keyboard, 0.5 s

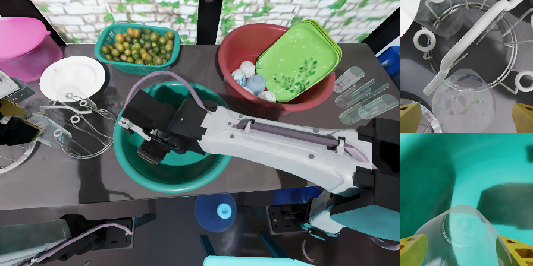R -112 453 162, -44 88 17, 43 4 90, 58. L -418 383 191, 22 94 28, 77 0 -63, 77. Camera 570, 4 92 40, 100 -4 0

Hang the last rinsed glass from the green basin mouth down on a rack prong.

R> d12 r16 w7 k5 e3 j12 x12 L> d49 r21 s7 i5 q11 l16
